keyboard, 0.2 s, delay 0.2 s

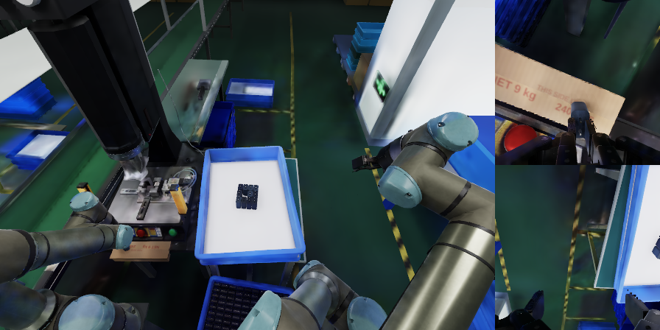R 376 553 485, -2 88 47, -100 -2 1, 88. L -566 973 445, 0 100 1, -94 0 -35, 14. Camera 997, -1 74 67, 100 1 0

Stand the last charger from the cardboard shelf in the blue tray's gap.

L> f2
